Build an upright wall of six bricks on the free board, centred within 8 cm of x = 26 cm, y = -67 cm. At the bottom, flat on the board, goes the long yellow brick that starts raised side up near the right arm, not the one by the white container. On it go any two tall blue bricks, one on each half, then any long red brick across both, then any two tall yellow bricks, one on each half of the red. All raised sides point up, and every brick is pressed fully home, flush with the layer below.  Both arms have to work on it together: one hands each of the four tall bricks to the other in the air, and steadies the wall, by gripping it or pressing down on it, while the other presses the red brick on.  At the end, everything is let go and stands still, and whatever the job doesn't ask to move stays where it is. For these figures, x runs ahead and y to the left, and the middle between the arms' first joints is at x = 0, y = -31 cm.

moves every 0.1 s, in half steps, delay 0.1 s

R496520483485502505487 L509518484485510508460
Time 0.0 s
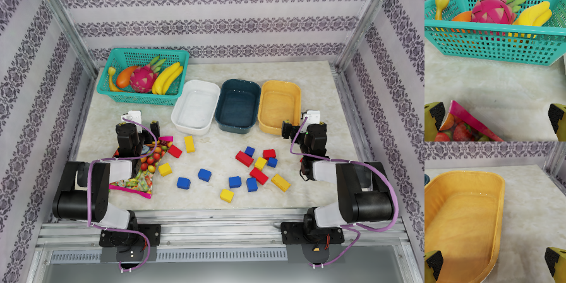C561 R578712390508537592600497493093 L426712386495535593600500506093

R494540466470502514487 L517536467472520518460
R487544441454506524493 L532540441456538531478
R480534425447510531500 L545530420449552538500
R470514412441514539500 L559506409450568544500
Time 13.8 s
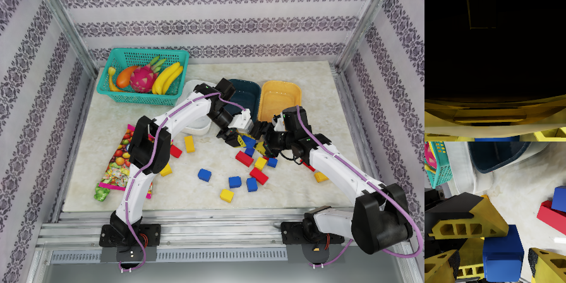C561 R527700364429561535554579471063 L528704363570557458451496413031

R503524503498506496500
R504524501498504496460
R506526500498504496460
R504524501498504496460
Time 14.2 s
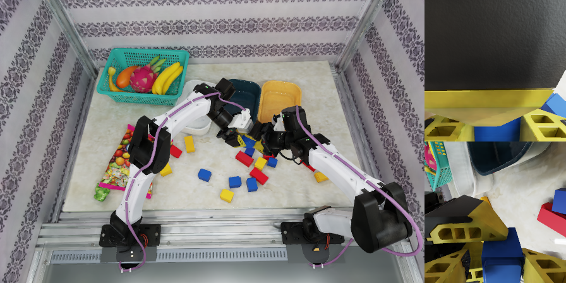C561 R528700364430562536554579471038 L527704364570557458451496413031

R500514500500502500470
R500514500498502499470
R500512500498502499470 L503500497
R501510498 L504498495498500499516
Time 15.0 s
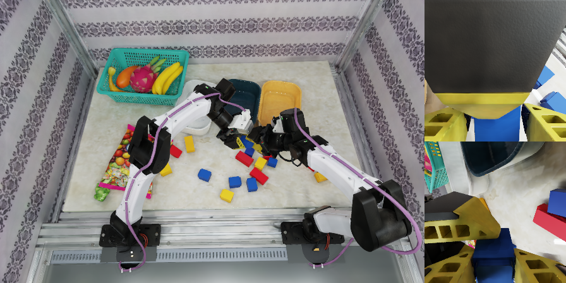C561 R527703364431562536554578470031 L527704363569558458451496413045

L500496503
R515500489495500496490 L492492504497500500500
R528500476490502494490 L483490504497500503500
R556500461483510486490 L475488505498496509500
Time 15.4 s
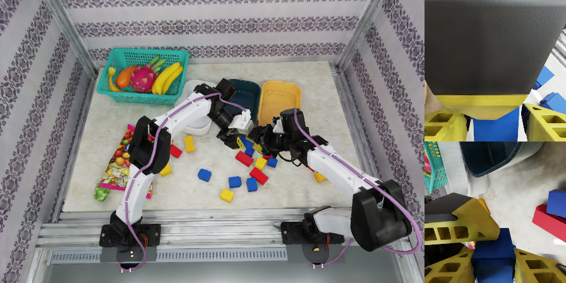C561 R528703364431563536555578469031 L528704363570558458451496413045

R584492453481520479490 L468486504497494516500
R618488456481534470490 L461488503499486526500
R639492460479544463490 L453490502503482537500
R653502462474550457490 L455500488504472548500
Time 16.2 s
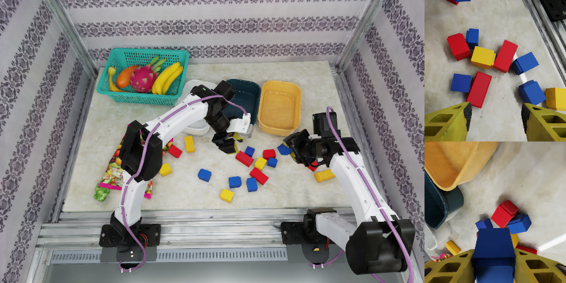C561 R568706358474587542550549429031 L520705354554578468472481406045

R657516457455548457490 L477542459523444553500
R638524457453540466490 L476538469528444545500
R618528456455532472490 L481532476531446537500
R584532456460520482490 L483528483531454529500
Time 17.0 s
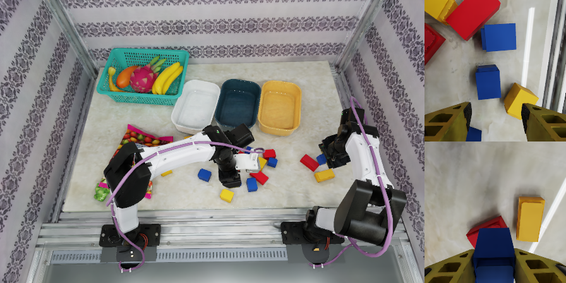C561 R598716353503599517530515406031 L515714334530595492508489401045

R504514467484500500490 L494500519517490504500
R502512467484500500490 L495498522516492503500
R502510467484500500490 L495496522513494503500
R500508469486500501490 L496494520513496503500
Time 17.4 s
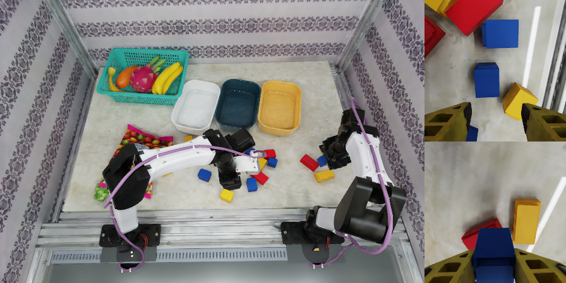C561 R599717352503599515530513406031 L515715334529596495513491401045

R500506469486500501490 L497494519513498503500
R500506469486498501490 L496494520513498503500
R500506469486498501490 L499494517512498502500
R499506473487500500490 L500494513510498501500
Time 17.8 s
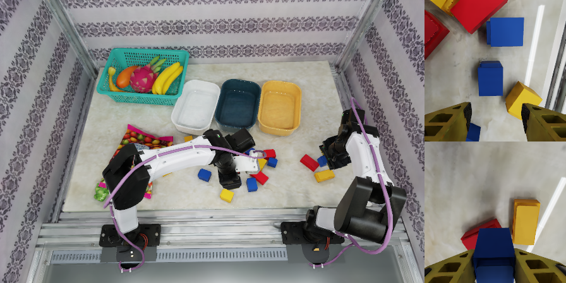C561 R599717352504599514530512406031 L514715335527596498514494401045

R498506477489500501490 L502494510506500500500
R499504483492500501490 L503496505
R498502490
R500500494
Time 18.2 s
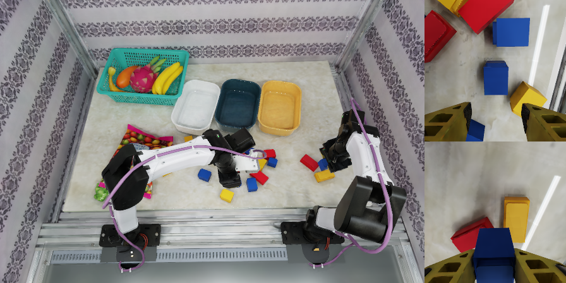C561 R599718349504599510530508405031 L514714336527596501514497401045

R500500500
hold
hold
hold
hold
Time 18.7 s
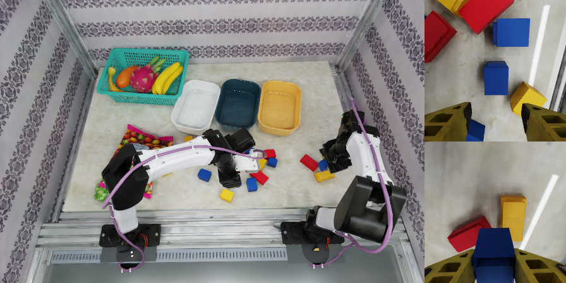C561 R599718348503600508530507405031 L514714336527596501514497401045

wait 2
L497504500
L497504500
R500502500 L507514504503498497507
R501506496499500502490 L518526507504498495507
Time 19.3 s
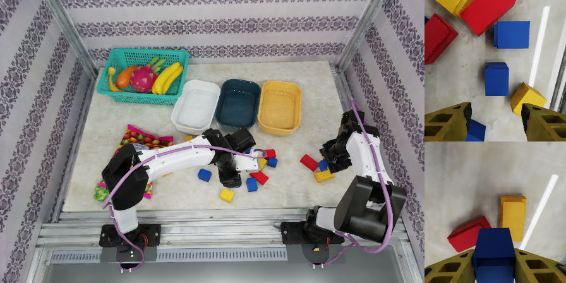C561 R599718348503600508530507405031 L515714336528596501514497401048

R501514490496500502490 L518550507
R500520484493502502490 L513576500
R500524482492502504490 L501596493496498505500
R501522483492502504490 L495604490495500509500
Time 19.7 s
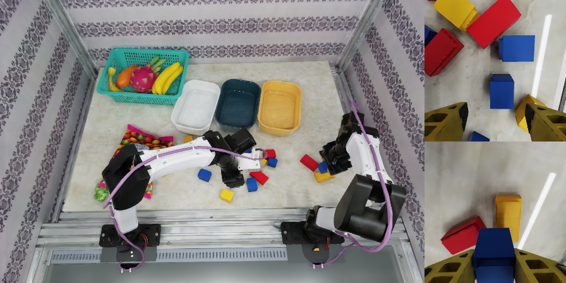C561 R599721346502600505529504405031 L518718338533594504514499401052

R503516487493500502490 L491590489495498509500
R501512490 L491576489494498508500
R500508494 L491558489495498506500
R500506497 L489550488495498506500
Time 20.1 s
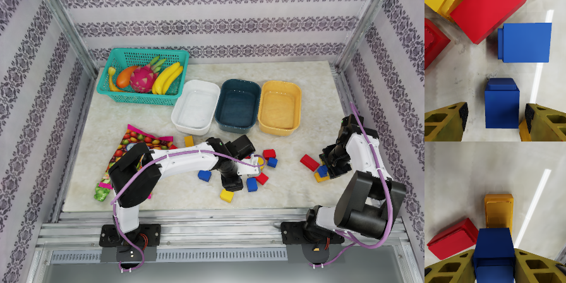C561 R599723344501600501529501404031 L517726338531595503514499401052

L486544488495498509500
L485542487495498509500
L485540487494498510500
L486540486492498509500
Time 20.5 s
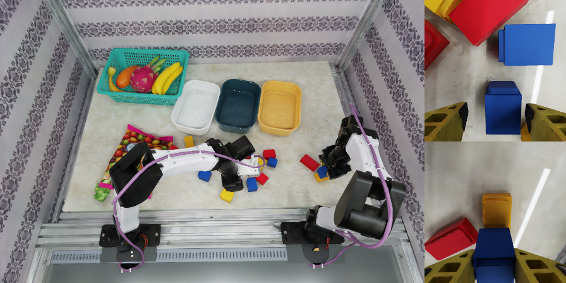C561 R599723344501600501529500404031 L518726338532595503514499401052

L486540486492498509500
L486540486492498509500
L485534487495498509500
L489522491498500506500
L495508496
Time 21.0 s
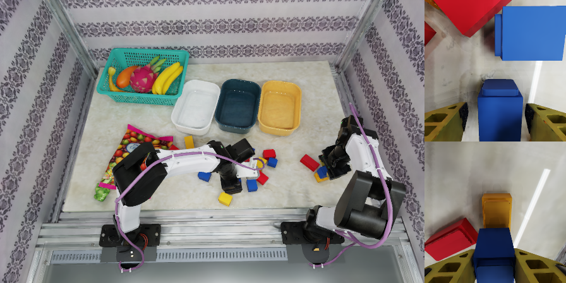C561 R599723344501600501530501404031 L516731336528596501514497401052

hold
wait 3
R498482509508502499490
R496464520518500494490
R496464520517500496490
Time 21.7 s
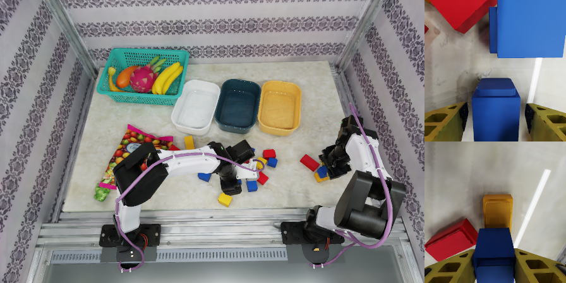C561 R599723344502600502530502404031 L516731336528596501514497401052

R497468519515500497490
R498482512507502498490
R496490507503500500490
R497500500499500502490
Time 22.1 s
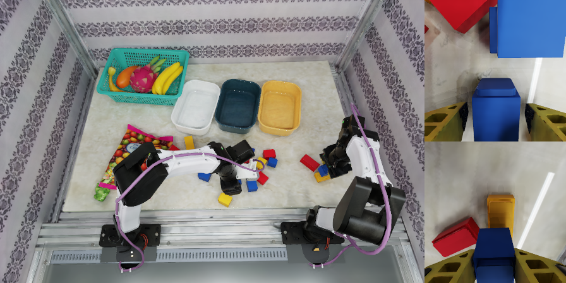C561 R599721345503600505530504405031 L516731336528596501514497401052

R498510493495502503490
R496512492492502504490
R495516490492500504490
R496510492495500503490
R497504495
hold
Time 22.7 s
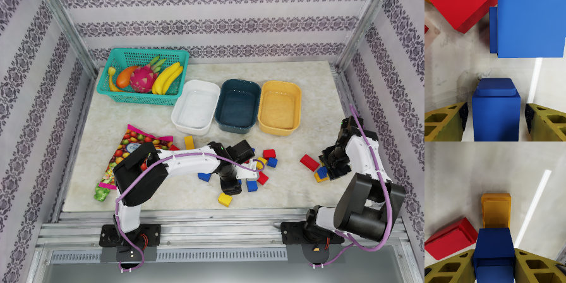C561 R599723343502600502529502404031 L516731336528596501514497401052

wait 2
R498504499496500502490
R497510497495500503490
R497512495492500504490
R497512495492500504490
R497512495492500504490
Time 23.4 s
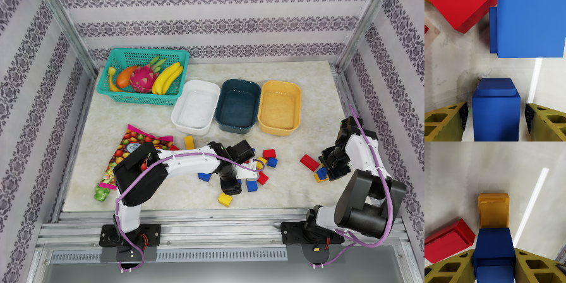C561 R599725343501600499529499404031 L516731336528596501514497401052

R497512495492500504490
R495516490492500504490
R495516485492500504490
R494518482489500504490
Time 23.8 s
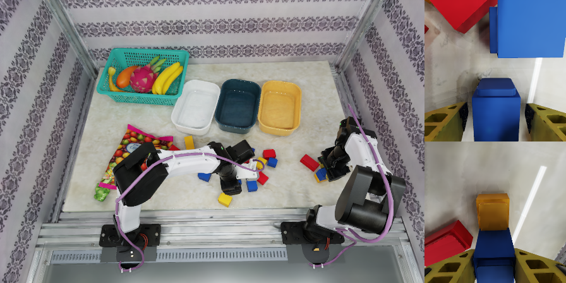C561 R599726343500600497529497404031 L516731336528596501514497401052

R491524477486500504490
R491524477486500504490
R492526475486500504490
R492526475486500504490
R492526475486500504490
R494518482490500502490
R496510489493500502490
R497504495496500502490
R498500499499500502490
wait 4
R498500499499500502520 L500500500500500500460
R498500499499500502520 L500500500500500500460
R498500499499500502518 L500500500500500500467
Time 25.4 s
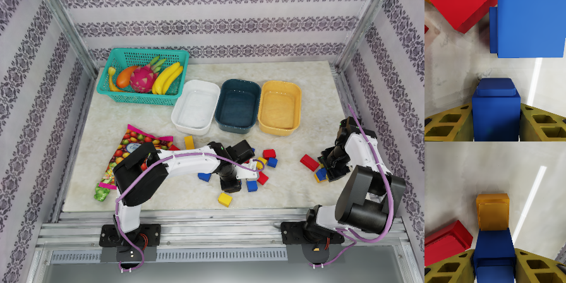C561 R599726343500600497529497404040 L516731336528596501514497401032

L500500500500500500470
L500500500500500500470
L500500500500500500470
R495490490496500502500 L494492495497500503490
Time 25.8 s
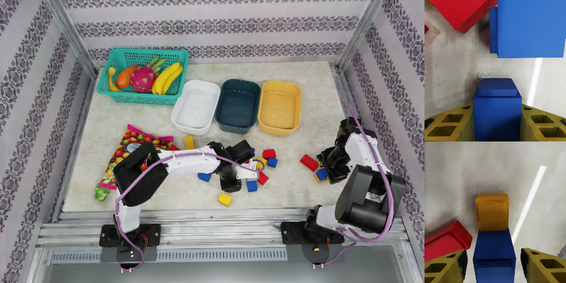C561 R599726343500600497529497404049 L516731336528596501514497401031

R492480485492500504500 L488484492496500505490
R483458489496498507500 L491462489492506504490
R476436498504496508500 L493440486490512499490
R450418518521488515500 L508416496485528487490
R426406529536482523500 L517402501478542476490
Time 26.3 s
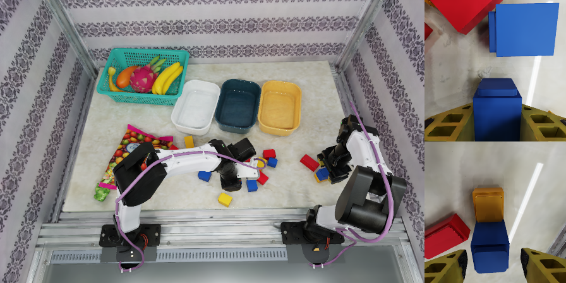C561 R597721342498600496530497405049 L516727336527596498510495401031

R390404537551470533500 L526396525472556458490
R366406541559460539500 L531402537469566447490
R350410541563452543513 L532420546471572439490
R345412544563446546513 L534440547473572433490
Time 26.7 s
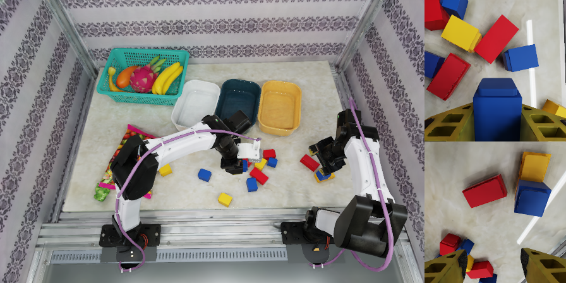C561 R583709347486597517543522412052 L522712347544589486490489401031

R345414544564442549507 L532450540477566431490
R346416545564440552500 L531448537484556429490
R352422545561442549500 L526452525488542440490
R358422547559444548500 L520458517492532451490
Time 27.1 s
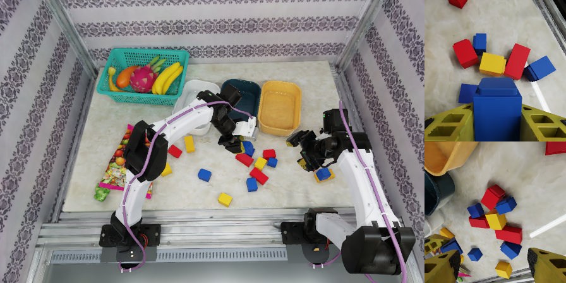C561 R558698352456583534557555439061 L527706362564570467460493408031

R374436543550452540500 L516470500490522465490
R390450540541462535500 L509478489489516475490
R416470531528474526500 L504486483489512485490
R435486524517482520500 L501488483488508490490
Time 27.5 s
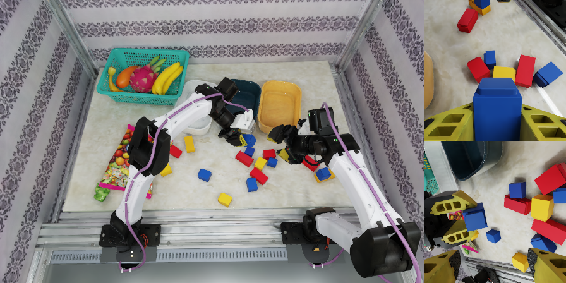C561 R543694356439571535559571461061 L529704365569562463453499412031

R455486516515488516500 L502490486488506492490
R466482513512492513500 L499492486488504492490
R473478511512494513500 L499494486488504492490
R477476509511494512500 L500494487488504495490
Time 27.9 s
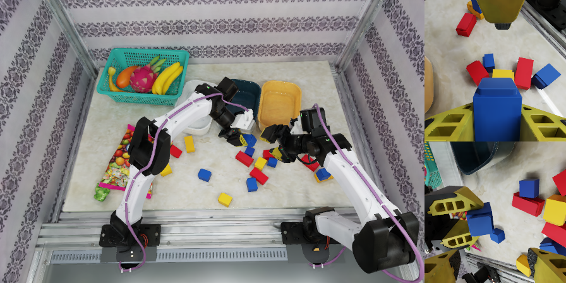C561 R540695357436569535559572463062 L529703364570560461452499412031

R478478507511494512500 L499498492490502497490
R478480505509494511500 L500500494494502498490
R478480505509494511500 L498498496
R480480504508494509500
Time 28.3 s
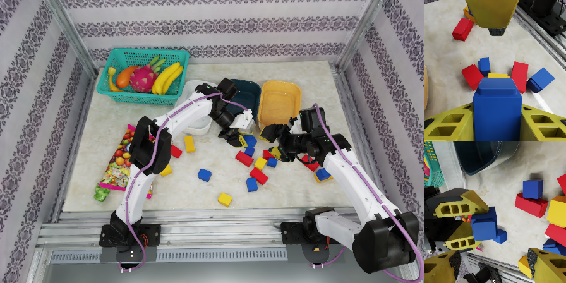C561 R538694357435567535558574465062 L529703363570557458451496413031

R489484504508496506500
R495490503505498504500
R497494500
hold
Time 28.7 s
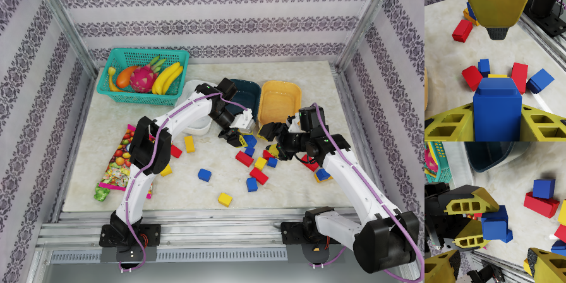C561 R537692358432564536556577468062 L529703363570557458450496413031

hold
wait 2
R498500509504500501500
R493502518509502502500
R485516527509502502500
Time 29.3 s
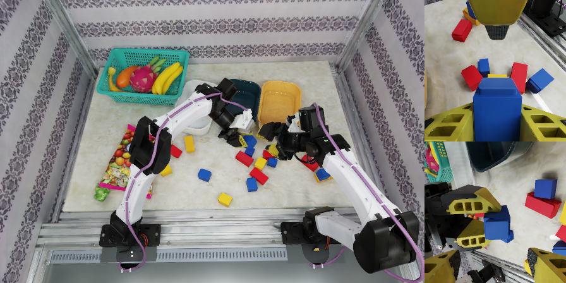C561 R536692358432564536555577468062 L529703363570557457450496413031

R477528533507502501500
R473538538
R474544540501504498500
R477538536501504496500
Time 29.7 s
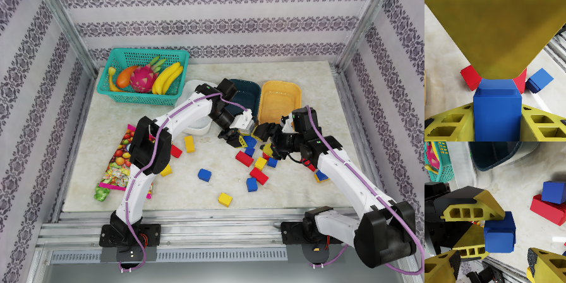C561 R532696360430562535555579471062 L529703363570557457450496413031

R483532533501504496500
R489524525501506496500
R496520520500506494500
R503516515500506494500
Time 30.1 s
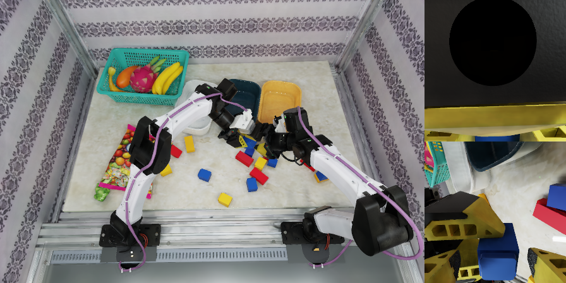C561 R528700363429562534555578471062 L529703363570557457450496413031

R505514515500506494500
R507512514500506494460
R507512514500506494460
R507512514500506494460
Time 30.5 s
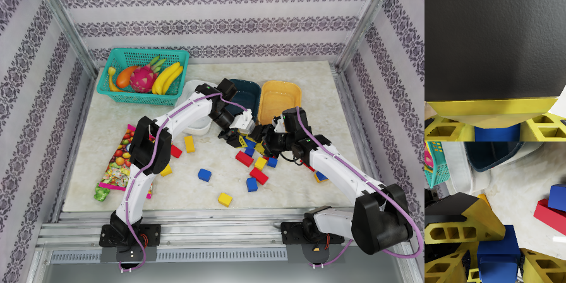C561 R528701363430562534555578470037 L529703363570557457451496413031

R505506512501504496470
R505506510501504496470 L504498498
R506504508501504496470 L504496498
R506504508 L503496500500500500522
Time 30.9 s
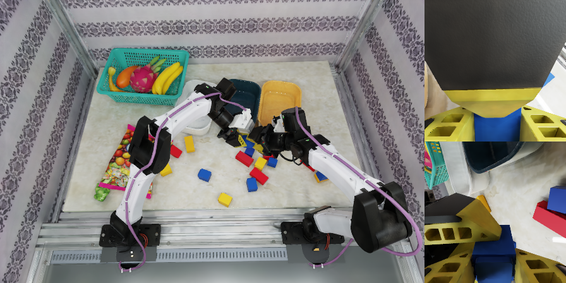C561 R528701363430562534555578471031 L528704363570558458451496413031

R508504506 L503496500500500500522
R508504506 L503496500500500500520
R500494500 L501496498
R495490496 L503496500
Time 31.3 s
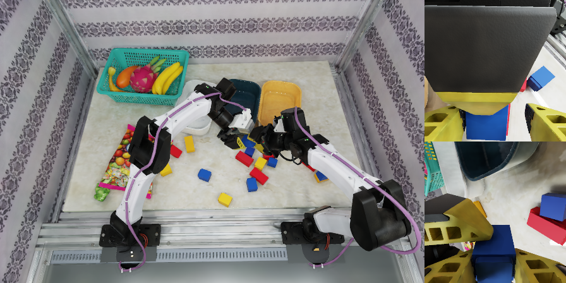C561 R529703365433565537557576469031 L528704363570558458451496413052

R494490495 L503496500
R494490495 L503496500
R506490484496498502490 L496492502
R518490473491498498490 L489490504500500503500
R546488461487506491490 L488486508503494505500
